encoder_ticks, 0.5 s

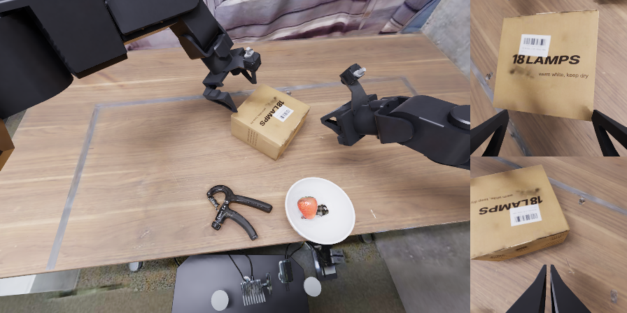R joints -59 58 90 -117 -69 -26 28, 532 -183 120, 58 41 -71, 59 -81 1, 4. L joints 75 -18 -83 61 19 -69 -2, 609 9 124, -12 -54 -83, -83 51 -21, 91. Torso joints 20. Base. Camera 218 28 501, 49 0 -87, 1 -100 0
1376,2709,3077,712,1257,1748,2369,4,2899,1848,1103,2737,2263,1261,2027,91,20,0,0,2048

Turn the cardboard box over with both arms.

1381,2707,3078,706,1258,1738,2368,3,2932,1875,1055,2653,2050,1278,2312,92,20,0,0,2048
